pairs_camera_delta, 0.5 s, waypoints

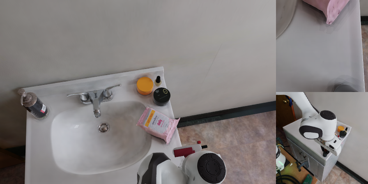R 162 287 852, -2 34 94, 99 -15 8, 34. Camera 949, 0 -45 -89

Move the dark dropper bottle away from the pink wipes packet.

position x=+2 y=-1 z=+4 rotation rx=-0.9 ry=+0.4 rz=-0.6 grip=+27
